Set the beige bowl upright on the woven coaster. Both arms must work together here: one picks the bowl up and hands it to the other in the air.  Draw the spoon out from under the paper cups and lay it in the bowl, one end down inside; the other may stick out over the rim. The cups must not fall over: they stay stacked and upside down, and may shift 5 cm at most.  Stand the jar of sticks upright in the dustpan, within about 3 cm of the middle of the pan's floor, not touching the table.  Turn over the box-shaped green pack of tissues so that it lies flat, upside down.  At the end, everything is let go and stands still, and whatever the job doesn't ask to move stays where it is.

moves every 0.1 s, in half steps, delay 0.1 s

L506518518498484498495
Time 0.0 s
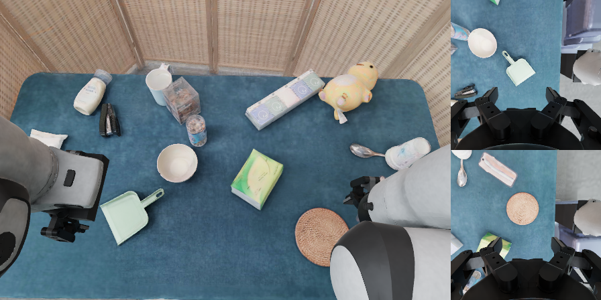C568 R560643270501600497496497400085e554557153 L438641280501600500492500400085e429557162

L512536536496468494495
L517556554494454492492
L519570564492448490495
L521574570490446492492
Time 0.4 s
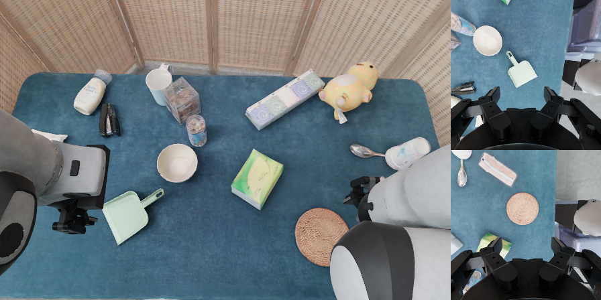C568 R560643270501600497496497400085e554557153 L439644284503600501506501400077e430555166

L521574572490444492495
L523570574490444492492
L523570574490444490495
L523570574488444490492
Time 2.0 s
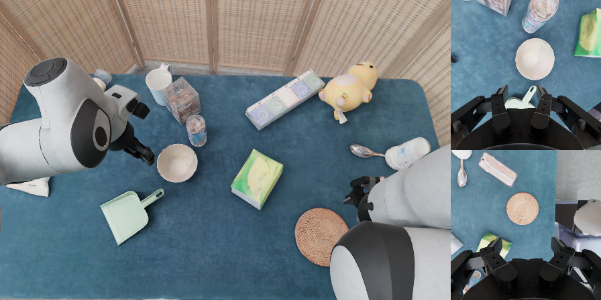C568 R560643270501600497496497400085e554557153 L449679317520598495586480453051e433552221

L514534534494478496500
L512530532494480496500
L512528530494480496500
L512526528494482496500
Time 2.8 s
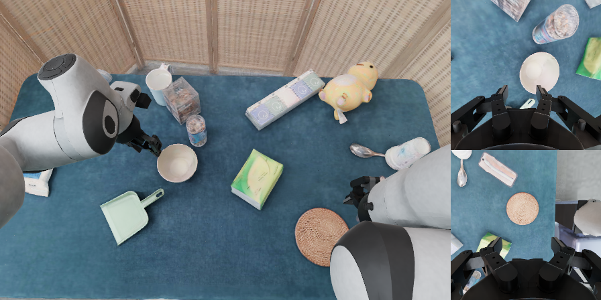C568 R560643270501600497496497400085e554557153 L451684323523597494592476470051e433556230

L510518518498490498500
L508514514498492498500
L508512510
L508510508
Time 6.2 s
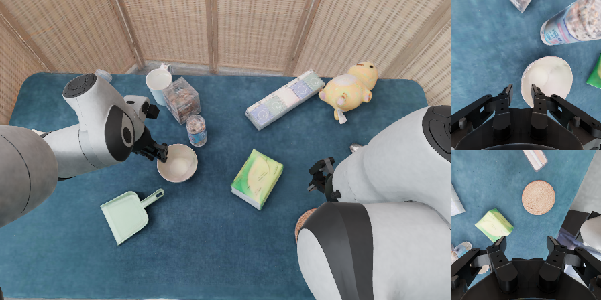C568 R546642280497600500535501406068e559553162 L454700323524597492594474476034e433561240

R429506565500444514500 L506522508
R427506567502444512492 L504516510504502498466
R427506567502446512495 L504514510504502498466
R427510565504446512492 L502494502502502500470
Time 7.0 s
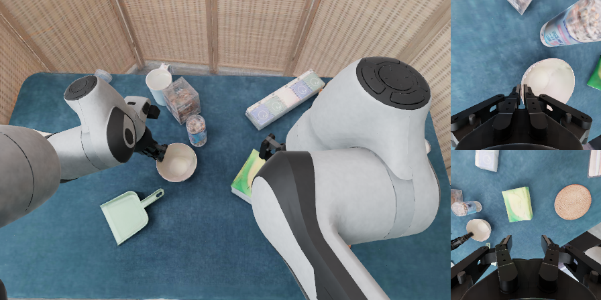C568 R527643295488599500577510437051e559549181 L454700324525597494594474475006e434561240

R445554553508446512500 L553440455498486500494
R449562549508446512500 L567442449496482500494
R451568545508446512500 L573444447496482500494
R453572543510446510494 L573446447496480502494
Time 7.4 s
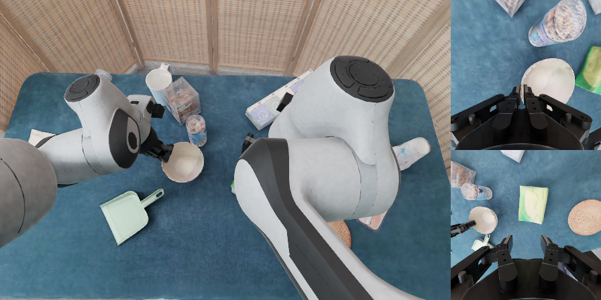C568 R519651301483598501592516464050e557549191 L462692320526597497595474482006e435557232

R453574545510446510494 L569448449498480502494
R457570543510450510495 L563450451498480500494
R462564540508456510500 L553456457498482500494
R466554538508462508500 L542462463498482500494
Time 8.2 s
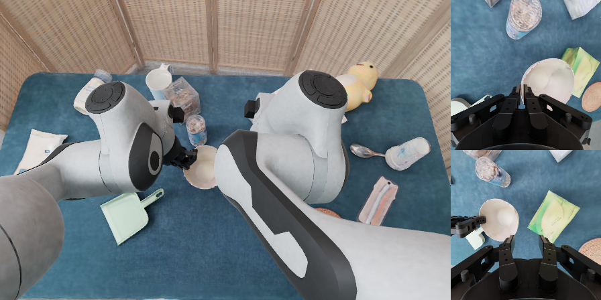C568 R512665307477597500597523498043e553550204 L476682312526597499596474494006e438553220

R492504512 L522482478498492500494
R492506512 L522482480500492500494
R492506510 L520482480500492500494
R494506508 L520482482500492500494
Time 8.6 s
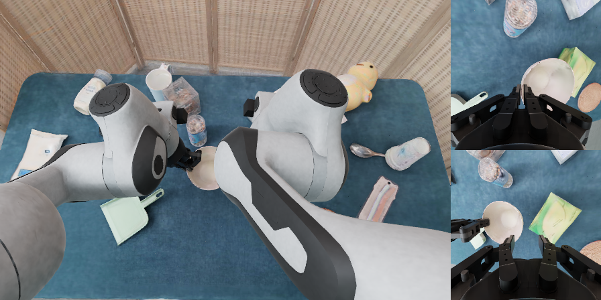C568 R511665308476597500597524500043e552550204 L478681310526597500597474496006e438552219

R496504506 L518486484500492500494
L512488486
L508492488
L506494490
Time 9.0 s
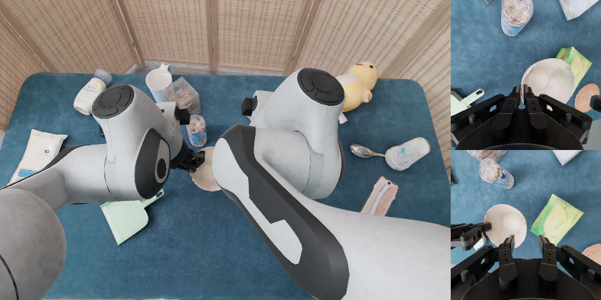C568 R510666309476597500597524501043e552551206 L480679309526597500597474498006e439552217

L506494492
L506494492
L504494494
L502496496
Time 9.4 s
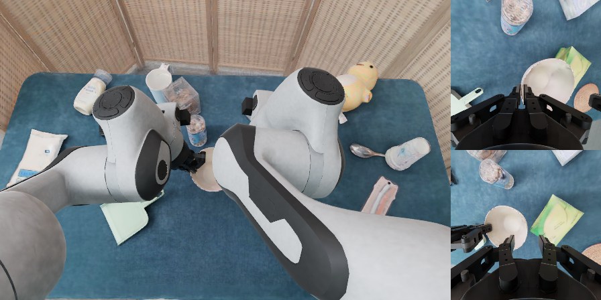C568 R510666309476597500597524501043e552551206 L481679308526597500597474500006e439551216

hold
hold
L496502502
L498502502
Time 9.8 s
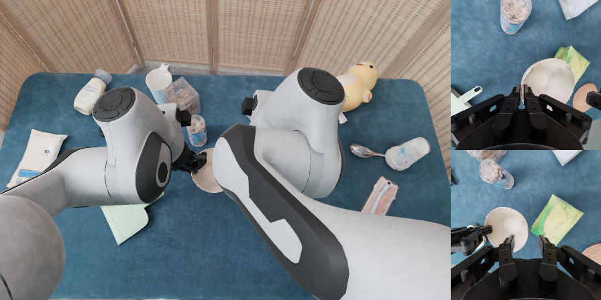C568 R510666309476597500597524501043e552551206 L481678308526597501597474500006e439551215

hold
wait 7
R502500496
R502502496
R502502496
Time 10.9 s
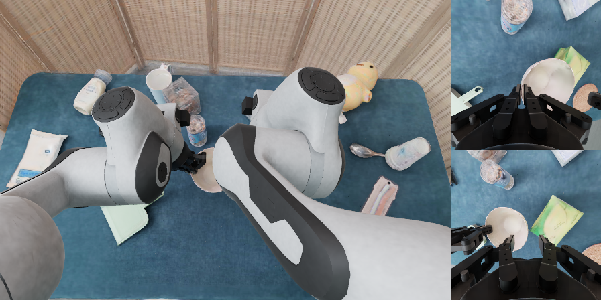C568 R511666309476597500597524501043e552551206 L481678308526597501597474500006e439551215

R502502496
R502502496
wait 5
R496520502
R490540502
R486558504500502500492
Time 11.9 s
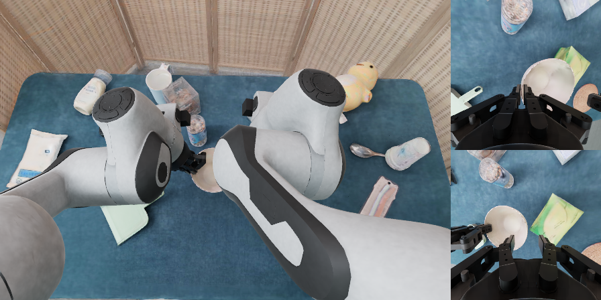C568 R511666308476597500597524500043e552551206 L481679308526597501597474500006e439551215

R482570510500500500492
R478570512502498498494
R478562514
R480550514
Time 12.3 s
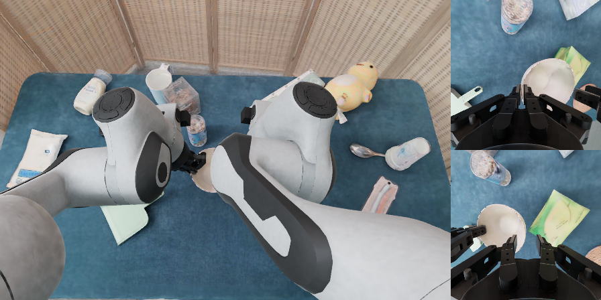C568 R510674307476597499597524499035e550552209 L481679308526597501597474500006e439551215

R482540514
R486528514
R488520514
R488516512502498500466
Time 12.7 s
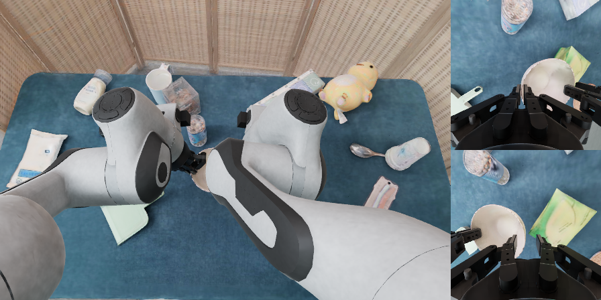C568 R509678307476597499597524499034e549553212 L481679308526597501597474500006e439551215

R488512512502498500466
R490512510500498500469
R492508510500500500477
R494504510500500500486
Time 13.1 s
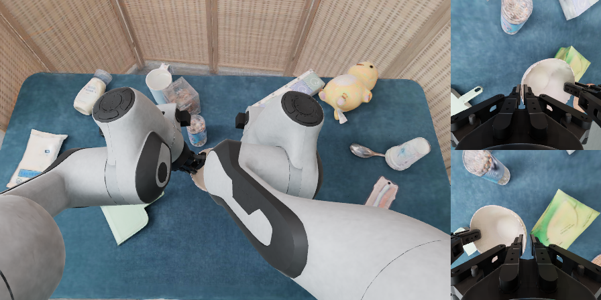C568 R507679308476597500597524500006e548553213 L481679308526597501597474500006e439551216

R500502508500500500494
R500502506500500500494
R502500504500500500494
hold
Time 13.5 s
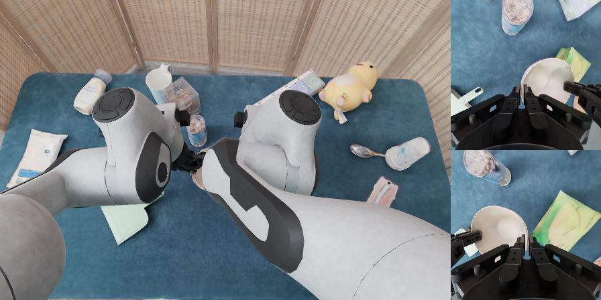C568 R507679309476597500597524500006e548553214 L481679309526597501597474500006e439551216

hold
L502498498
L502498498
L502498496498502500527
L502498496498502500527
L502498498498502500524
L498500498498500500515
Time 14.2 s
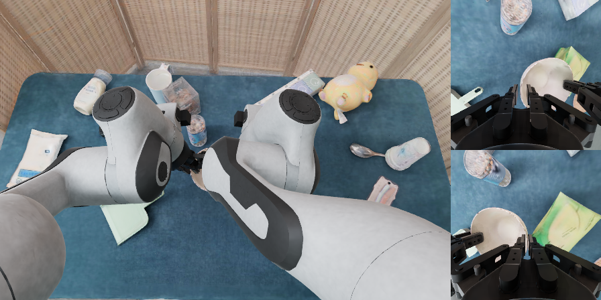C568 R507680309476597500597524500005e547553214 L481678309526597501597474499022e439551216

R502496498 L496502498498500500506
R500494498 L496502498
R502494498 L496502500
R502494496 L496502500
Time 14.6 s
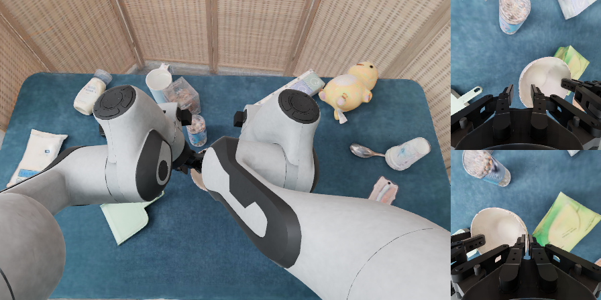C568 R507680309476597500597524500005e547554215 L482678308526597500597474499033e439551216

R502494496 L496502500
R500494496 L496502500
R500494496 L496502500
R500496496 L496502500
R500496494 L490474500
R500498494 L482444500
R524484484500496500495 L470420502502500500510
R546470477500492500495 L458402501504500502510
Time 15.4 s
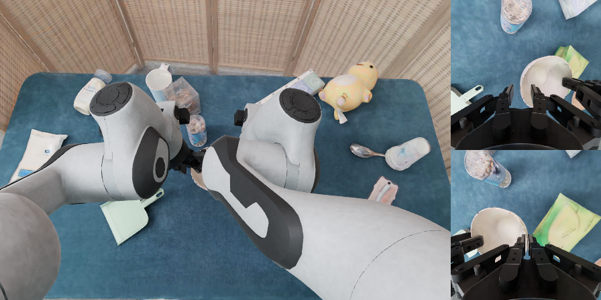C568 R507679310476597500597524500005e548553214 L480676308526596499596474500034e438551214

R568464467498486500495 L462424498504500502507
R584460459498484498495 L474452494
R593470455498482498495 L486478492
R595482451500480496495 L492496492
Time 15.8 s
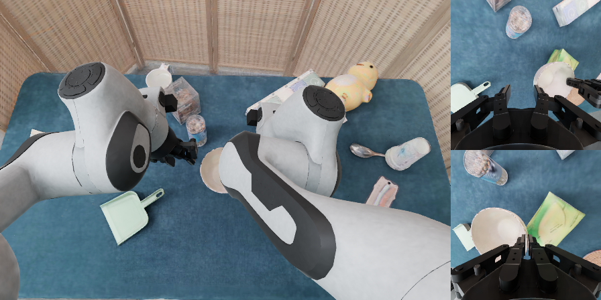C568 R517674307475597499597525505005e552551208 L476665309528596500596472501043e436550207

R595494449500480496495 L494502492
R595500447498480496495 L494502494
R593502449498480496495 L494502494
R593502451498480496495 L496500496
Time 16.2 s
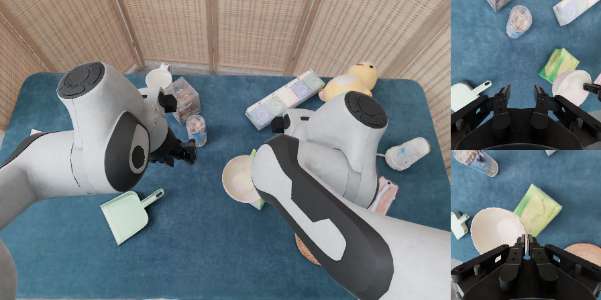C568 R531673301475597498596525512005e556550202 L476665309527596500596473500043e436550207

R593502451498480496495 L498498498
R593500451498480496495 L498496498
R593500451498480496495 L500496498
R593500451500480498495
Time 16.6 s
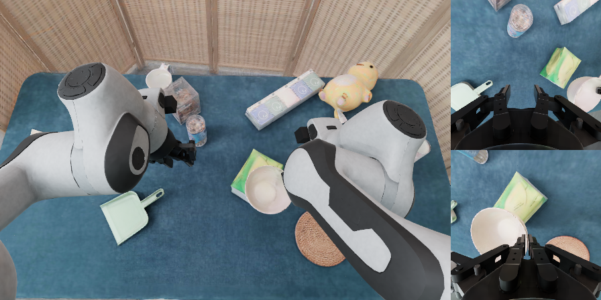C568 R543673297476597496595525519005e559549198 L475665308526597500597474499043e436549206

R591500451500480498495
R591502451498480498495
R589508453498480496495
R585514455498480496495
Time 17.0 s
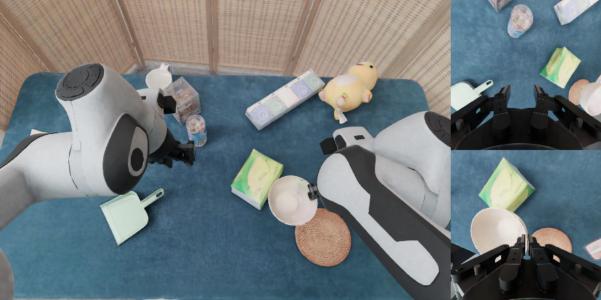C568 R556673291476597495593525526005e561549194 L475665308526597500597474499043e436549206

R578526459498480498495
R574534459496478498495
R568548463496478498495
R566560465496478496495
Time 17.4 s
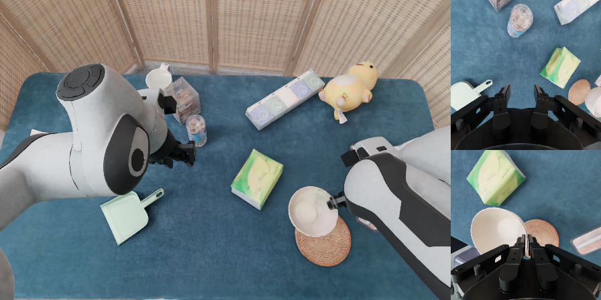C568 R569676286476597493590525535005e563549194 L476665308526597500597474500043e436549206

R564576471496480496495
R564588477496480494495
R562594481496480494495
R554590485498482494495
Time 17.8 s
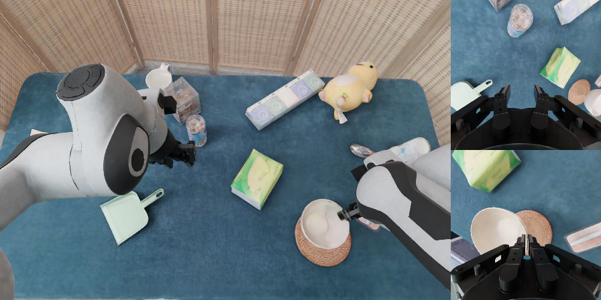C568 R576683282476597491587525541005e564550197 L475665308526597500597474500043e436549206

R542576491498486496495
R532566496498490498495
R526558498498492498495
R522552502500494498495
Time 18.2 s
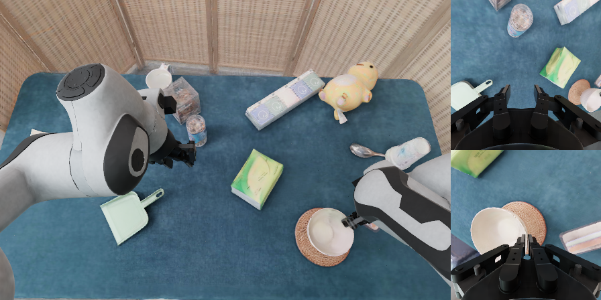C568 R581693279478597488585525547005e564551206 L475665308526597500597474500043e436549206

R520544504
R518540504
R514536506
R512536506
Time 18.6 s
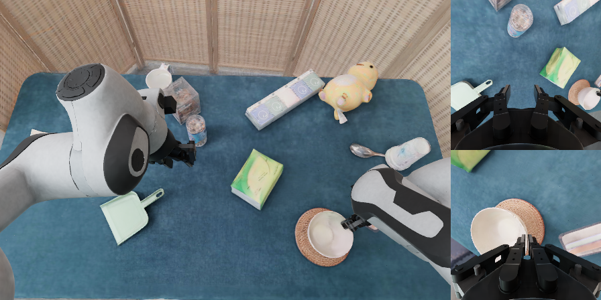C568 R582697279478597488584525547005e563552210 L475665308526597500597474500043e436549206

R512536506
R510536508
R510532508
R508526508
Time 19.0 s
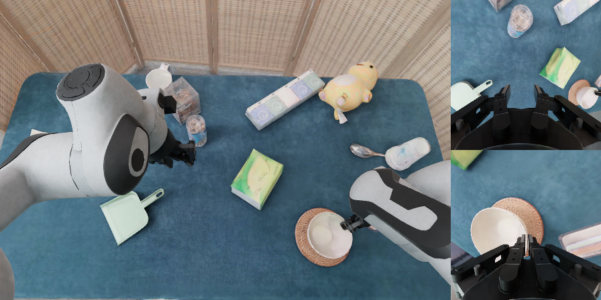C568 R583700278477597489584525547005e563553213 L475665308526597500597474500043e436549206

R506520510
R506516510
R506516512
R506516512
R506516510
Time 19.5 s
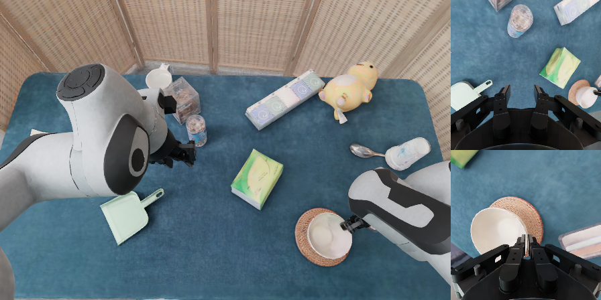C568 R583701278478597488584525548005e563553214 L475665308526597500597474500043e436549206

R506514508
R506514506
R506512506
R506512506498498498527 L504500530498496506509
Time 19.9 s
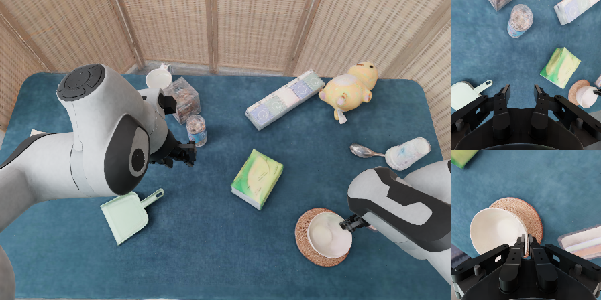C568 R583701279478597488584525548005e563553215 L475665308526597500597474500043e436550207

R506512506498498498527 L507500560498490510509
R512486508498500498525 L513498586496486514515
R516456508500500498517 L521500602496484514509
R520426508500500498509 L525504608494484514515
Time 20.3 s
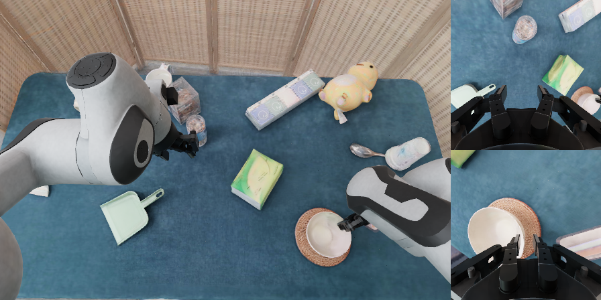C568 R584701281479597489584524549031e563553215 L475664317519598502598481505061e437551213

R520404504 L525504606492484514509
R514416494 L523508602492484514515
R506436486 L521510600492482514509
R502460478496504502500 L517522588492482514509
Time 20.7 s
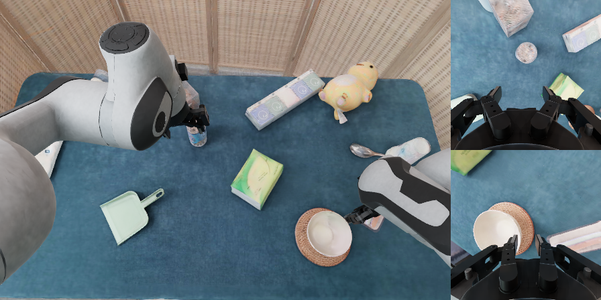C568 R587693284479597490583523550032e564552211 L477665329512599503598487512077e439554224

R498478474494504500500 L513530572492484512500
R498484474492504500500 L509534558492488510500
R498486474492504500500 L505532544492490510500
R498486478 L502526534494490508500
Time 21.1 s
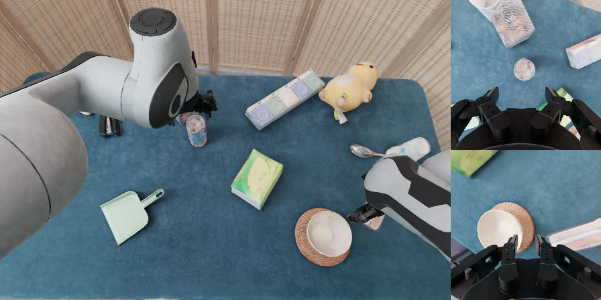C568 R587691283479597489584524550032e564552209 L480670339506600503598493519082e441559235

R498486486 L500518528494492508500
R496490492 L500512522494494506500
R496496496 L498508518494494506500
R496500498 L498506516496494504500
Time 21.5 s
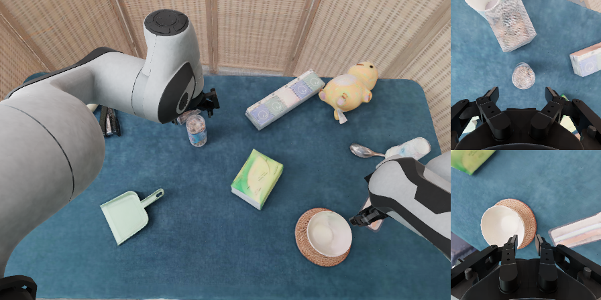C568 R587689281479597488584525548032e564551206 L480675343503600502597497523082e443562240

R496504500 L498506516496494504500
R498504502 L498506516496494504500
R500504502 L498502512496496504500
R502504504 L496498510
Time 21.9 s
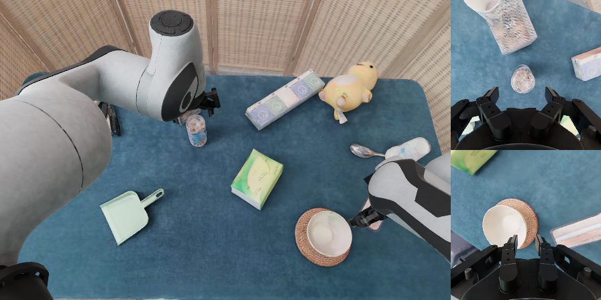C568 R586689281478597488584525548032e564551206 L481677345501600502597498525082e443564242

R504502502 L496494506
R504502502 L496492506
R502502502 L494490504
R502502504 L494492504
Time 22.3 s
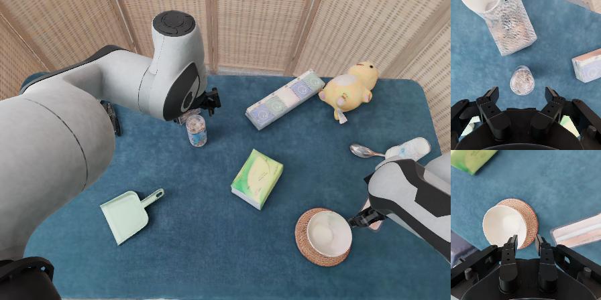C568 R587689281478597488584525548032e564551206 L481678345501600502597499525083e444564243

R502502504 L496492504
R502502504 L498496502
R502502504
R502502504
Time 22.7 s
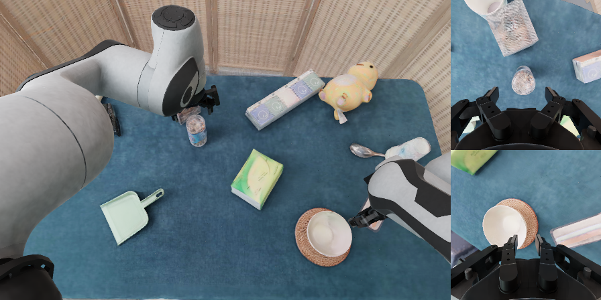C568 R587689281478597488584525548032e564551206 L480677346500600501597500526082e444565243

R502502504
R502502504
R502502504
R502502504
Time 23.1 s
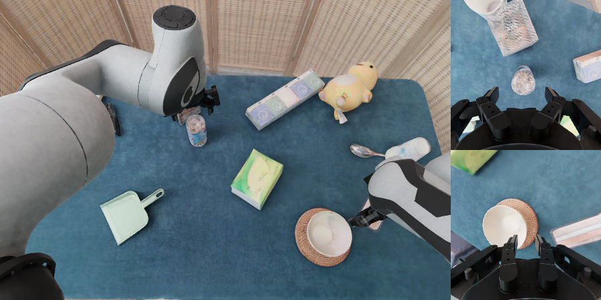C568 R587689281478597488584525548032e564551206 L480677346500600500597500526082e444565244

R502502504
hold
hold
hold
hold
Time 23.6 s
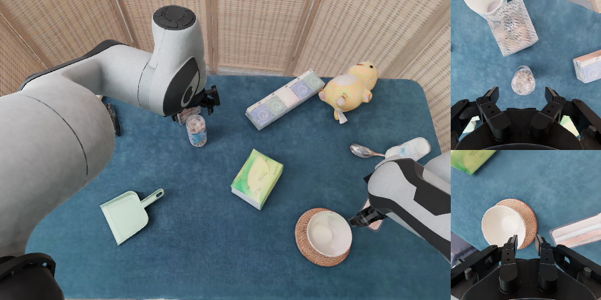C568 R587689281479597488584525548032e564551206 L480677346500600500597500526082e444565244

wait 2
L500518500
L502538502
L504558502
L504572506
L506578508
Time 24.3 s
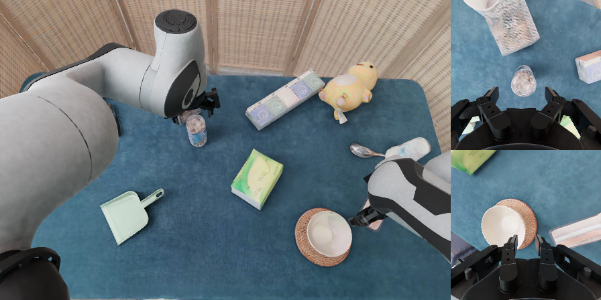C568 R587689281479597488584525548032e564551206 L480682345500600499597500526082e444567246

L506576508
L504564506
L504552506
L502538506
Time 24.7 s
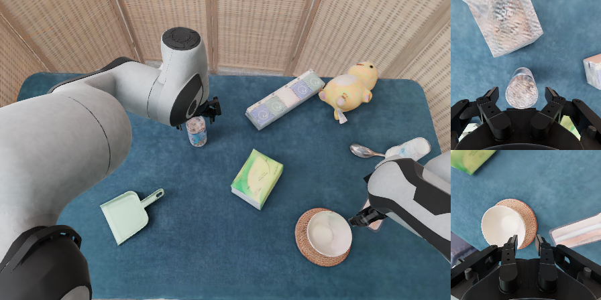C568 R587689281479597488584525548032e564551206 L481691346500600498597501525082e445570250

L500530506
L500520506
L500512506
L500508506504500498460
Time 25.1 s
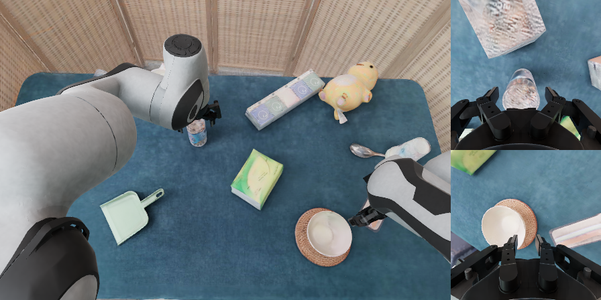C568 R587689281479597488584525548032e564551206 L481695346500600498597501525082e446571251

L500506506504500498460
L502506506504500498460
L502506506504500498460
L500506502504500498460
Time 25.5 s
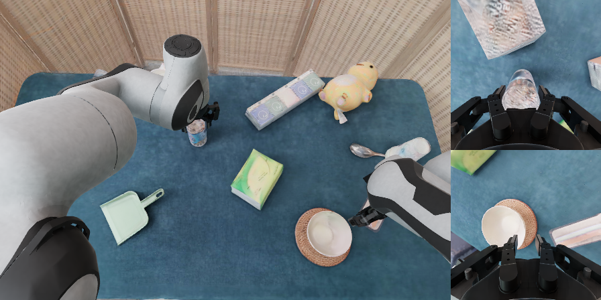C568 R587689281479597488584525548032e564551206 L481695346500600499597500525052e446572251

L500506500502500500460
L500506498502500500460
L498506498500500500460
L498506498
